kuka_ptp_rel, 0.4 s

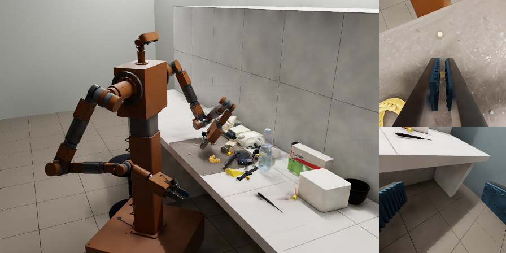R joints 68 -70 -83 -119 12 30 -8, 380 -398 45, 93 -2 -37, 9 -95 29, 88. L joints -117 -91 131 -103 -63 129 86, 295 144 51, -54 -18 -82, -32 95 0, 6. Camera 851 -1619 849, -32 88 -34, 94 34 0

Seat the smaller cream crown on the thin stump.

L: PTP_REL {A1 -7.81, A2 -7.59, A3 0.78, A4 19.76, A5 6.17, A6 -4.16, A7 12.07}
L: GRIP(0.0)
